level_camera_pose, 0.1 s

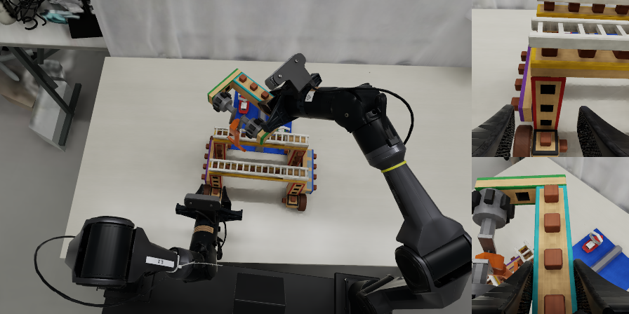R 83 592 387, -53 70 48, 68 1 73, 31. L -45 822 256, 9 43 90, 100 0 -10, 51. Camera 950, 2 92 39, 100 -2 0
R521648347447570548568501573031 L489705314509543590600500490051

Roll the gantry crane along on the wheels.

R521648346447570549569501573000
